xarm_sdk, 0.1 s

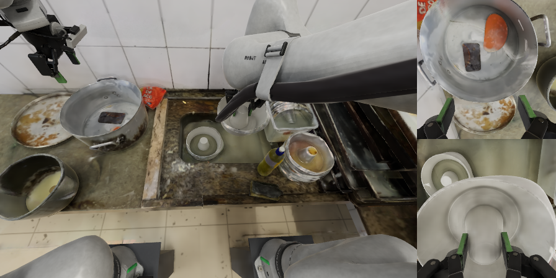R 467 -158 393, -1 -1 -100, 0 -100 1, 50. L 570 420 471, 0 1 -100, -100 9 0, 90. Camera 73 1 864, 51 -6 -86, -4 -100 5
right.set_servo_cartesian([466.8, -157.5, 392.6, 179.4, 0.5, -0.1])
right.set_gripper_position(468)
left.set_servo_cartesian([570.0, 420.0, 471.2, -180.0, 0.3, -95.4])
left.set_gripper_position(845)

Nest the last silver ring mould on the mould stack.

right.set_servo_cartesian([454.7, -182.3, 413.6, 179.6, 0.5, 0.1])
right.set_gripper_position(184)
left.set_servo_cartesian([570.1, 419.9, 471.2, -180.1, 0.3, -95.4])
left.set_gripper_position(847)
